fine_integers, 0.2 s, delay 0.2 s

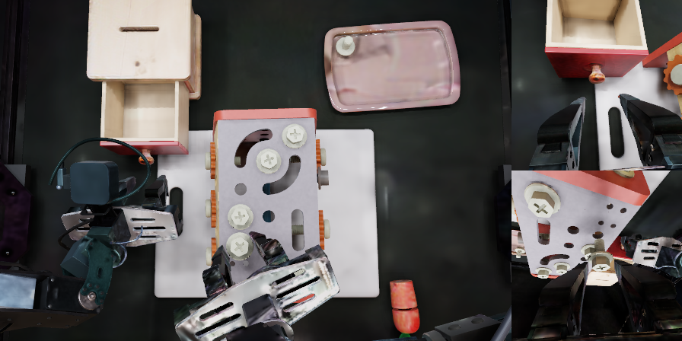R -29 27 214, 42 21 -88, -41 91 2, 31. L 59 174 70, 69 -10 -71, 1 -99 15, 39. Camera 1 4 698, 12 1 -99, 0 -100 -1
-2871,2651,21378,-5500,26029,1629,3082,5933,17413,6987,27869,974,11244,3943

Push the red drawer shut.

-2872,2645,21376,-5512,26026,1607,0,6679,17749,6329,27945,862,11328,4034
